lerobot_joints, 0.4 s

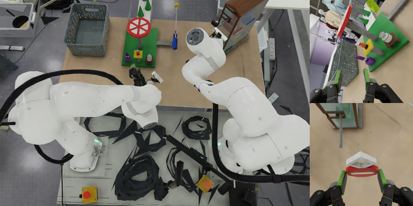R joints -15 -30 46 -142 -9 126 82, 422 -245 186, 34 -37 -87, -74 -67 0, 59. L joints -43 -11 -29 -155 84 105 -83, 353 127 153, 95 26 -19, -4 -50 -87, 42. Camera -239 24 1178, 37 0 -93, 3 -100 1
{"right_j1.pos": -14.7, "right_j2.pos": -30.3, "right_j3.pos": 45.9, "right_j4.pos": -142.2, "right_j5.pos": -8.9, "right_j6.pos": 126.4, "right_j7.pos": 82.4, "right_grip.pos": 73, "left_j1.pos": -43.1, "left_j2.pos": -10.6, "left_j3.pos": -28.6, "left_j4.pos": -154.9, "left_j5.pos": 84.1, "left_j6.pos": 104.9, "left_j7.pos": -82.6, "left_grip.pos": 52}

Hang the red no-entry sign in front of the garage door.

{"right_j1.pos": -30.7, "right_j2.pos": -28.0, "right_j3.pos": 67.1, "right_j4.pos": -132.6, "right_j5.pos": -29.4, "right_j6.pos": 123.3, "right_j7.pos": 101.0, "right_grip.pos": 23, "left_j1.pos": -43.1, "left_j2.pos": -10.6, "left_j3.pos": -28.6, "left_j4.pos": -154.9, "left_j5.pos": 84.1, "left_j6.pos": 104.9, "left_j7.pos": -82.6, "left_grip.pos": 52}
